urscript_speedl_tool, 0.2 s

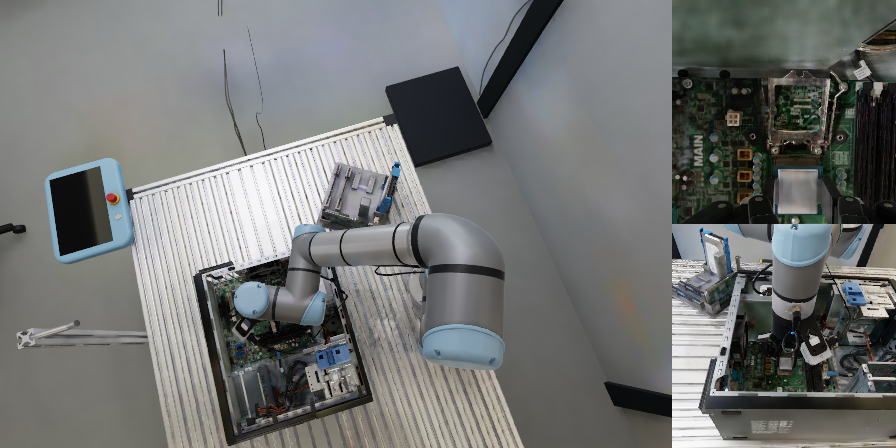R -181 1202 77, 0 100 0, 29 0 -96, 37. Camera 1254, 0 96 26, 100 0 0

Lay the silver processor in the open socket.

speedl(in_tool([-0.003, 0.000, 0.044, 0.00, 0.00, 0.00]), a=5)
rq_move(255)
